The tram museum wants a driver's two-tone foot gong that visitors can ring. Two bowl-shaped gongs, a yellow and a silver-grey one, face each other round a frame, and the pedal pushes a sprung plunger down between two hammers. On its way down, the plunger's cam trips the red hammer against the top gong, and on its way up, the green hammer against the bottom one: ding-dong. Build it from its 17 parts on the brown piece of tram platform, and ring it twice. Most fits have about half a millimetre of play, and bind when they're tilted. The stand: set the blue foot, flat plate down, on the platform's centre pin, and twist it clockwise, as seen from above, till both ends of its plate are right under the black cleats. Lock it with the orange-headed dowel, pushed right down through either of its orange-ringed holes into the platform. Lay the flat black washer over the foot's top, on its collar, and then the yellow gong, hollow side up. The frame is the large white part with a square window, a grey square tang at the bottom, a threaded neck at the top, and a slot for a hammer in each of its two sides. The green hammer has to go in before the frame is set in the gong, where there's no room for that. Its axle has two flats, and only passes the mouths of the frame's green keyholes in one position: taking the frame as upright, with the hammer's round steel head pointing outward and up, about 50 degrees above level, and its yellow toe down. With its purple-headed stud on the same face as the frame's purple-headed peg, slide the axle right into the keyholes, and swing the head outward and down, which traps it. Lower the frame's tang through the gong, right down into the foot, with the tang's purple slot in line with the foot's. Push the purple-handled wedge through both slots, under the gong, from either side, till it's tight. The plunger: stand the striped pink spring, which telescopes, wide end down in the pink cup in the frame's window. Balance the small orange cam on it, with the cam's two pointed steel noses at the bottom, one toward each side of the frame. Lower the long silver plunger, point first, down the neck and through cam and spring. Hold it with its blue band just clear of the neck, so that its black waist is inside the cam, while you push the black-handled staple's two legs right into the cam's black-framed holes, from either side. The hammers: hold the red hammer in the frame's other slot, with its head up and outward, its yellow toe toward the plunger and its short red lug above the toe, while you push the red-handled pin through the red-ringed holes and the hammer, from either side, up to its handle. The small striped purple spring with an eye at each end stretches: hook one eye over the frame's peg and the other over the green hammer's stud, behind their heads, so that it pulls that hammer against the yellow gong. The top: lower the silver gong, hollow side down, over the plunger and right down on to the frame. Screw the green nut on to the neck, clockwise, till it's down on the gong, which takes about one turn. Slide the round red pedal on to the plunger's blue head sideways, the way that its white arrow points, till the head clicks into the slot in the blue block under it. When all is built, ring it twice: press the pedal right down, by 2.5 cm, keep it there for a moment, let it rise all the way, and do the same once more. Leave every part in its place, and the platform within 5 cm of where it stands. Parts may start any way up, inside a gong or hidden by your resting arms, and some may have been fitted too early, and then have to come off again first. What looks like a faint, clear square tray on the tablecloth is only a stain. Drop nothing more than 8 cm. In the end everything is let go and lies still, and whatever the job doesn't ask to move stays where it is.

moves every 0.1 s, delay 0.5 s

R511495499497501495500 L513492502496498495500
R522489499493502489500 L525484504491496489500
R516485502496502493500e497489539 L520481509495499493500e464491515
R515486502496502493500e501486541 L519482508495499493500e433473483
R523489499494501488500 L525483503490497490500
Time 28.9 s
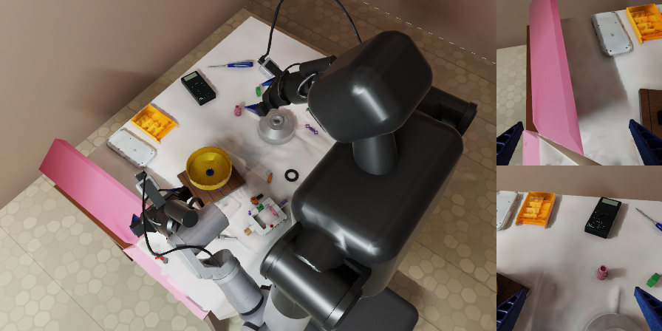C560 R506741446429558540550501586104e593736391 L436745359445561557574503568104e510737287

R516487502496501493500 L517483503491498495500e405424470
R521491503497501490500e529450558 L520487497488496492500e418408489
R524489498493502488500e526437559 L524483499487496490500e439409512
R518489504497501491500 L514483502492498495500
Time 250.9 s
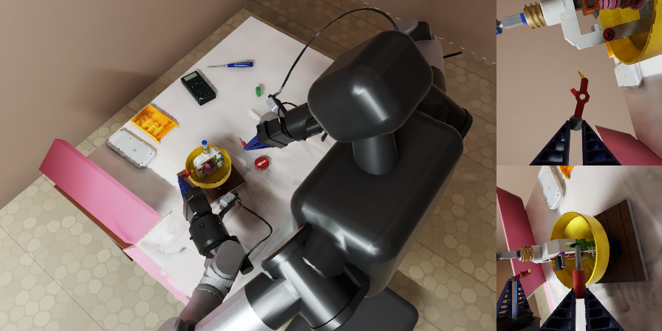C560 R496749402420559506558577525010e604692440 L453750382460513591482596479013e471706265

R480519487 L497514505498503504490
R484518488 L499514503498503503490
R486514491 L497511502498501503490
R493508497 L498505502
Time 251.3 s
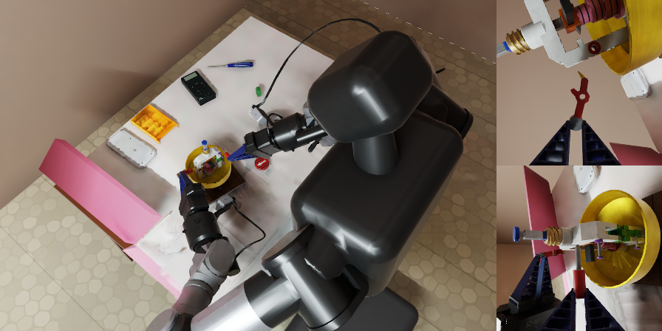C560 R483751392412547496544585531010e598703436 L453753387471516595467591475013e469705268

R494507499 L499501501
R493508498 L498500500
R494508496 L498499500
R495507497 L498499500
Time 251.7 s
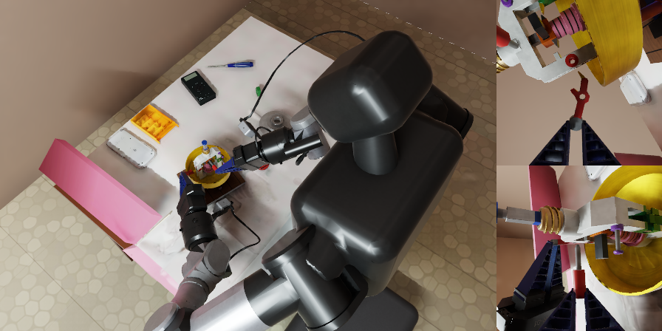C560 R477757387412546496543585531010e593710432 L453758388474517595463589474013e469706270

R496506497 L498500500
R497505498 L498500500
R497505498 L498499500
R497505499
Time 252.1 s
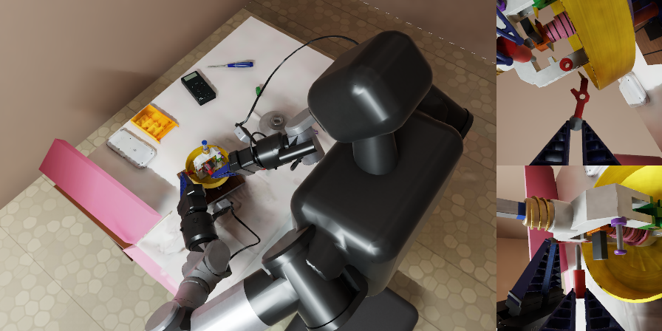C560 R474759386411546496543585531010e590713429 L453758388474517595463589474013e469706271

R497505498
R498503499
R500502500
hold
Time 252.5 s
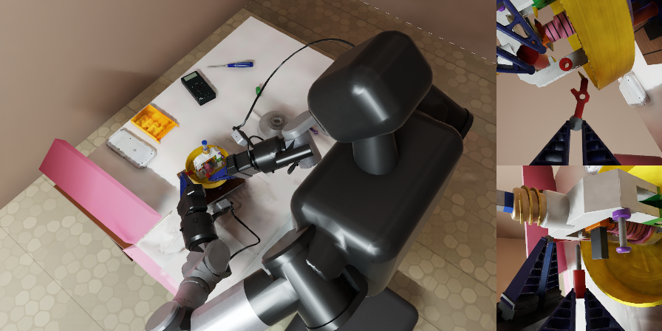C560 R473761384411546496543585531010e589714428 L453758388474517595462589474013e469706271

hold
hold
hold
hold
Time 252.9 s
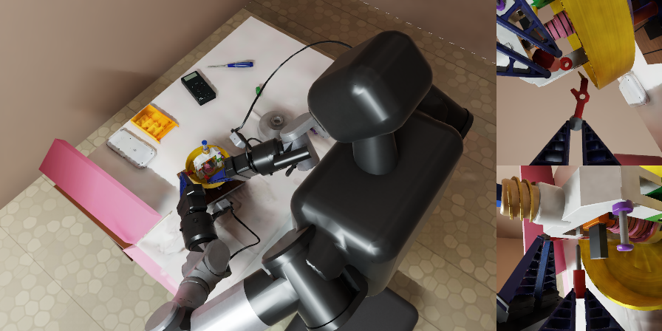C560 R472762384412546496543585531010e588715427 L453758388474517595462589474013e469707271

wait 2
L501501501500500499490
L503502503501499498490
L505502504501499497490
L504502503
L503501502
L504501502
L503501502
L503501502
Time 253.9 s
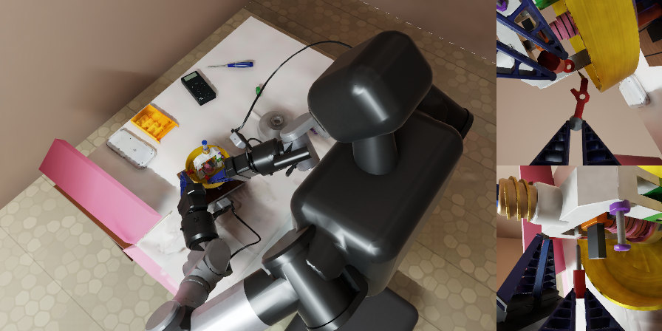C560 R472763384412546496543585531010e588715427 L454759389473517595465590474013e469707271

L503500502
L503500502
L505500503
L506500504
